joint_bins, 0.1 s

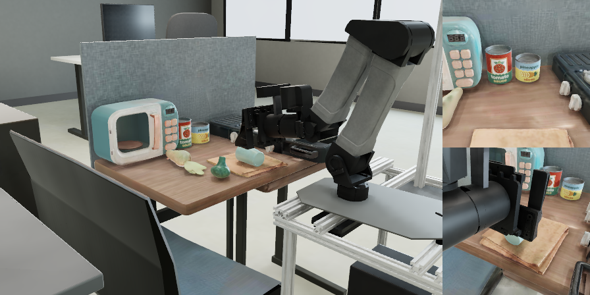R joints -6 70 7 53 1 0, 323 -34 69, 98 -11 -18, -11 -99 0, 74. Camera -388 761 379, 69 -67 -29, -70 -72 0

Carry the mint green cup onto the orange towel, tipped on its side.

129 128 128 129 130 128 255
